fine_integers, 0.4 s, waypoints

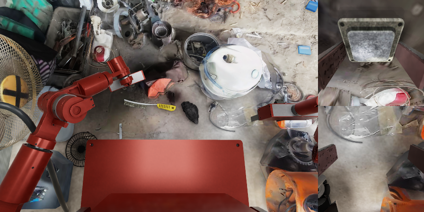R 318 -404 218, 1 0 -100, 2 -100 0, 94. L 545 190 23, 35 16 -92, -39 92 1, 65. Camera 189 31 943, 24 -1 -97, 1 -100 1
31818,-40432,21796,31381,246,162,9400,54544,18996,2297,-5473,27036,1209,6456

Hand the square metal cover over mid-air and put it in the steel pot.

31818,-40432,21796,31378,225,139,9335,53595,18392,6741,-5577,26966,1093,2334
